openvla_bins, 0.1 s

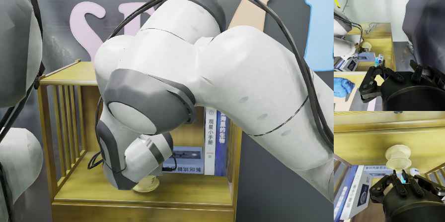R -75 170 1061, 8 51 86, -99 -3 11, 26. L -371 -60 812, 2 72 70, -100 -3 5, 88. Camera 566, 0 -96 -29

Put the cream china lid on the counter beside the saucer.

130 123 127 128 128 128 1 128 128 128 128 128 128 254
